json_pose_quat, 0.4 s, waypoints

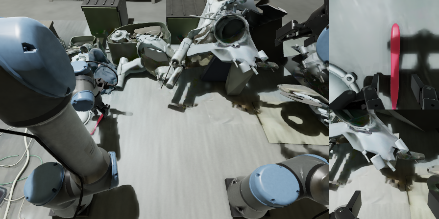R 374 -408 454, 52 -1 -85, -2 -100 0, 88. L 383 317 21, 0 0 -100, -26 -97 0, 47. Camera -126 -5 773, 59 -1 -81, 1 -100 1
{"right": {"position": [0.374, -0.408, 0.454], "rotation": [0.002, 0.962, -0.009, 0.272], "gripper": 0.088}, "left": {"position": [0.383, 0.317, 0.021], "rotation": [0.001, -0.991, 0.130, 0.002], "gripper": 0.047}}

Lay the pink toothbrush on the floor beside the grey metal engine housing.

{"left": {"position": [0.383, 0.317, 0.094], "rotation": [0.001, -0.992, 0.130, 0.002], "gripper": 0.088}}
